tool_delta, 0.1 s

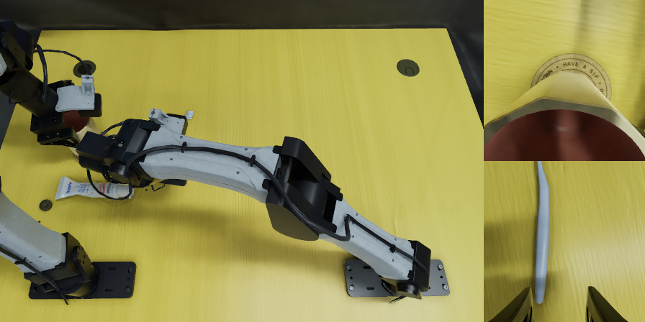R -140 656 308, 10 87 48, 98 -2 -18, 38. L -353 629 382, 20 98 5, 17 1 -98, 80. Camera 720, 0 90 43, 100 0 0

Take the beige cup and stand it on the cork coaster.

R501500500500500500499 L503510512496505502459
